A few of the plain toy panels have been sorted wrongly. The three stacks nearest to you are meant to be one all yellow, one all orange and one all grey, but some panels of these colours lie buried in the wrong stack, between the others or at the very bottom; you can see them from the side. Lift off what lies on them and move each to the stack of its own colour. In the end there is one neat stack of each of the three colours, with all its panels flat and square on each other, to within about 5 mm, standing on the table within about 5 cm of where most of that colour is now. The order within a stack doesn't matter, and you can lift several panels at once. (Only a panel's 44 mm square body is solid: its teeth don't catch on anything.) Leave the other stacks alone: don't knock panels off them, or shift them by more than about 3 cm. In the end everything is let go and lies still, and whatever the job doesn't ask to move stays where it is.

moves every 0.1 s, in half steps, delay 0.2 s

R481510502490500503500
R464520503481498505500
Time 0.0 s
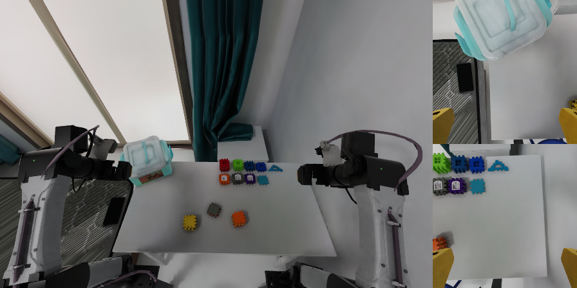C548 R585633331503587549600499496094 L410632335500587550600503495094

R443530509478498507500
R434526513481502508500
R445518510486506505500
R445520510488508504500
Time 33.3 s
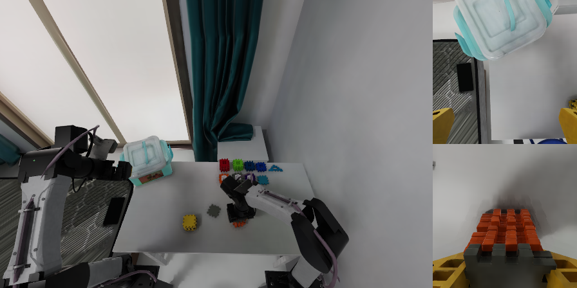C548 R523701318499600499598501520044 L410632335500587550600503495094

hold
hold
hold
R500500500500500500536
R500500500500500500536
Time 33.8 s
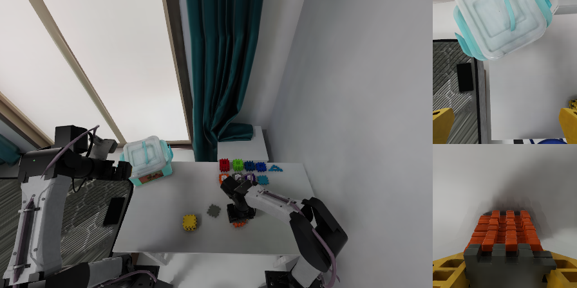C548 R524702318499600499598501520044 L410632335500587550600503495094

R500490500500502500519
R499480498500504500500
R499472498
R497462502
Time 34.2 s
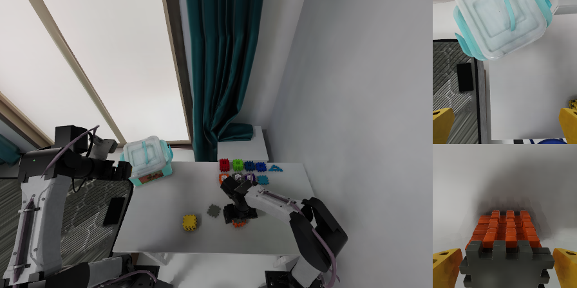C548 R524702318499600499598501520078 L410632335500587550600503495094

R492462509505504504500
R488466514506504505500
R489470511506504505500
R489470511506504505500
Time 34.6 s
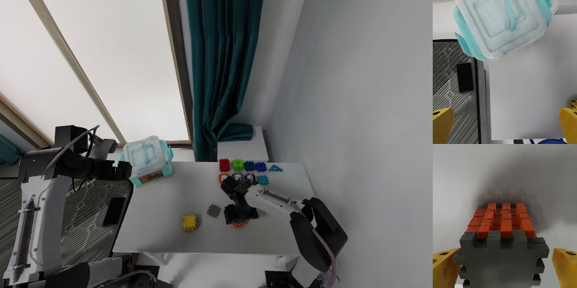C548 R525701317501600497598499520078 L410632335500587550600503495094

R490472510506504505500
R490472510506504505500
R492476509506504505500
R495484506505504504500
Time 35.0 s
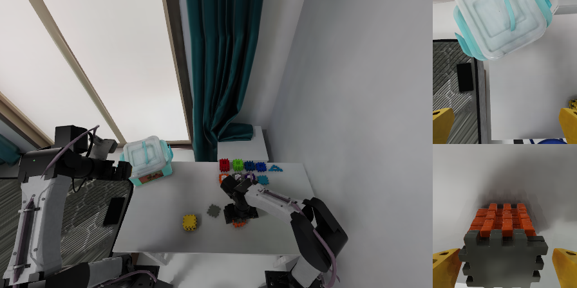C548 R524700318501600497598500519078 L410632335500587550600503495094

R497492502
hold
hold
hold
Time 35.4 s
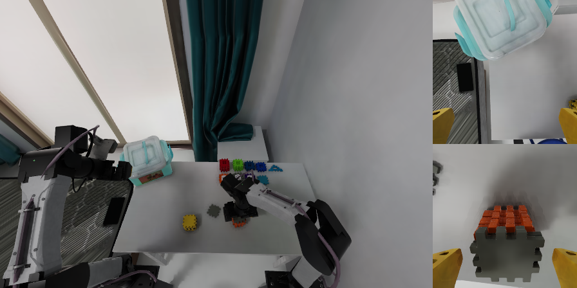C548 R523697319499600500599501517078 L410632335500587550600503495094

R500500500500500500461
R500500500500500500461
R500500500500500500481
hold
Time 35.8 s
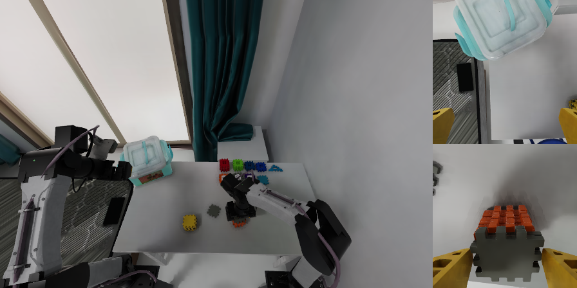C548 R523697319499600500599501517044 L410632335500587550600503495094

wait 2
R498490504505500504506
R493480508508500507500
R491464507506508505500
R488458507502516503500
R471446512501524502500
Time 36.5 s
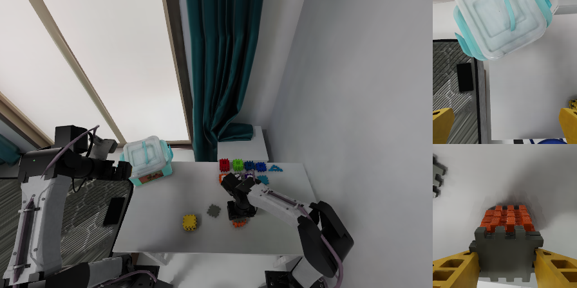C548 R523695319497600502599503517044 L410632335500587550600503495094

R457438516500530500500
R434462523498534501500
R422500527496536498500
R432528520491532495500
